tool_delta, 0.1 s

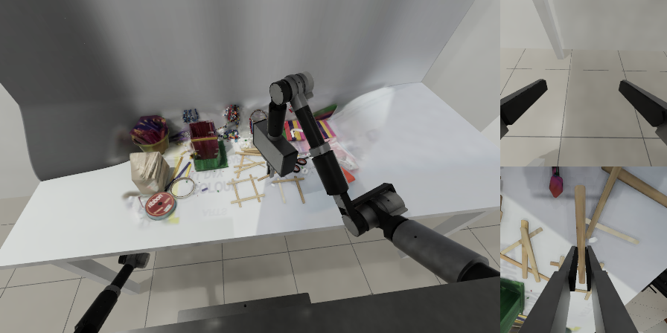R 65 561 430, 0 100 0, 50 0 -87, 7. L -478 996 457, -9 66 75, 99 -1 12, 82. Base. Head -7 50. Camera 611, 0 78 63, 100 0 0

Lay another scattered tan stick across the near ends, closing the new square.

R505510500500500506493 L500500500500500500500 B500500500 E500500
